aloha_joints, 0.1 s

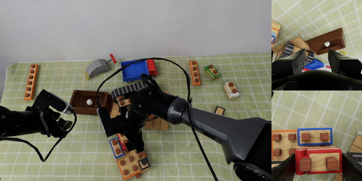R joints 49 112 -83 20 55 -69, 222 66 98, -11 31 -94, 92 39 2, 63. L joints 10 67 -40 -28 46 56, 263 257 155, 42 -26 -87, 54 84 1, 45. Camera 13 -3 711, 54 5 -84, 1 -100 -5
[0.168, 1.169, -0.699, -0.488, 0.810, 0.973, 0.46, 0.864, 1.954, -1.448, 0.354, 0.960, -1.209, 0.63]

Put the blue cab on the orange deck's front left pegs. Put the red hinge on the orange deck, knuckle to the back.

[0.165, 1.169, -0.698, -0.485, 0.809, 0.968, 0.46, 0.864, 1.956, -1.449, 0.371, 0.972, -1.209, 0.50]
